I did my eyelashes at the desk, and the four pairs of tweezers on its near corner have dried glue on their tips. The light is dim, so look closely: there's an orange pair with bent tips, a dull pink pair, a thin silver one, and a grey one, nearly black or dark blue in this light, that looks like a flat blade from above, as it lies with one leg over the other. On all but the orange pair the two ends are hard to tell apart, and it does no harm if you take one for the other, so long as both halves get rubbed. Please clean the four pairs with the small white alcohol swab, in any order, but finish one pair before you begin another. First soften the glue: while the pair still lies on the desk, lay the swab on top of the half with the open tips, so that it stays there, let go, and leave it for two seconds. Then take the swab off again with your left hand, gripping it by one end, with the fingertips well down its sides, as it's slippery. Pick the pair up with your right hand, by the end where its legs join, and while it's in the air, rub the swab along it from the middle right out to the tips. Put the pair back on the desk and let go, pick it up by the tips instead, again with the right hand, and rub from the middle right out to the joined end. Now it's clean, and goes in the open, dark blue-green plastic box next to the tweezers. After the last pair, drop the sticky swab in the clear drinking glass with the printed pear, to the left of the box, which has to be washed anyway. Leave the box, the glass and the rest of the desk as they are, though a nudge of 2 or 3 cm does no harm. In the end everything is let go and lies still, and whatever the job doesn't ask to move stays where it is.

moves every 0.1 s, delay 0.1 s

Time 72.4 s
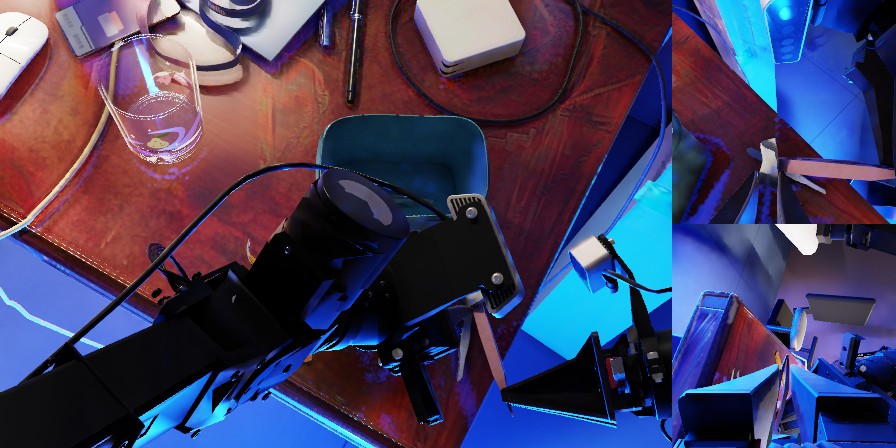C569 R537660276407538495463408492008 L530660297573563526530505405012

R500495498502501502500 L496508505
R501496497 L496506503
R502501497 L490498499500503501500
R502502498 L483492495500504501500
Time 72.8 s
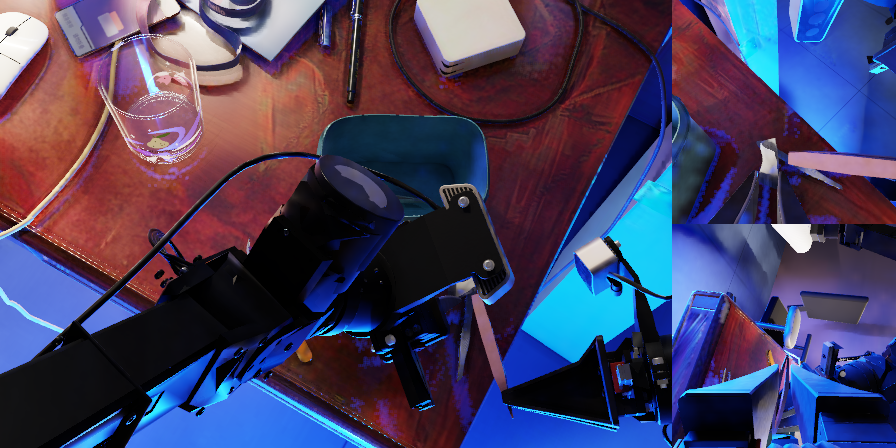C569 R536658275406535497466407490008 L528662299571566525530505405012

R501501502503497496500 L471495489500507505500
R501501506505494494500 L465498485501509509500
R499501515511487488500 L463503483501511511500
R498502521515481483500 L465506483501512512500
